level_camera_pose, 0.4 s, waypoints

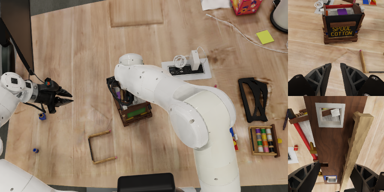R -88 925 470, -16 93 32, -99 -13 -11, 44. L -320 978 422, 62 76 17, 26 0 -96, 17. Camera 1169, -1 91 40, 100 1 0
R478731368484593532401487489044 L420745355562576517526500404017

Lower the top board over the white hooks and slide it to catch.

R469742368481585550407500464000 L420745355562576517526500403018
